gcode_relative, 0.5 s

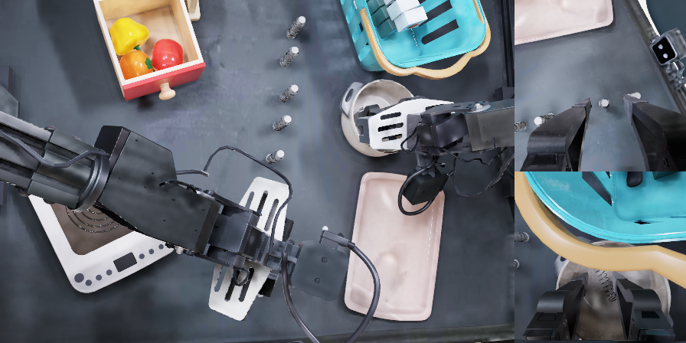R 37 -139 21, 23 19 -95, 20 -97 -15, 30. L -171 44 120, -23 -57 -79, -93 37 0, 31. Camera -120 202 715, 10 -22 -97, -3 -97 22

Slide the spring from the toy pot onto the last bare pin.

T1 G91 G1 X0.1 Y0.2 Z-0.2 A0.0 B0.0 C0.0 S18.0
T2 G91 G1 X0.0 Y0.0 Z0.0 A0.0 B0.0 C0.0 S31.4
